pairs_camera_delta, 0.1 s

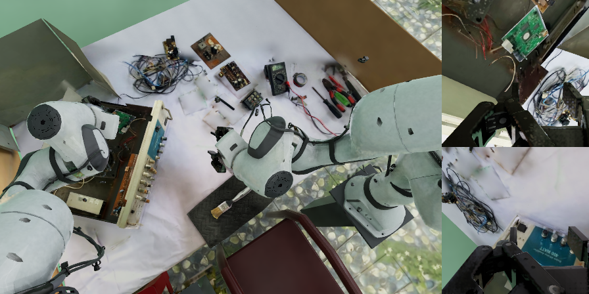R -26 -14 834, -44 -27 86, -16 96 22, 60. L -361 -96 838, -5 -14 99, -49 -86 -15, 52. Camera 972, 0 -30 -95

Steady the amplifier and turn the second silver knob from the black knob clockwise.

R: position x=-63 y=+3 z=+16 rotation rx=+1.0 ry=-4.7 rz=-0.9 grip=-1 | L: position x=+31 y=+1 z=+5 rotation rx=-6.2 ry=-0.9 rz=-13.4 grip=-1
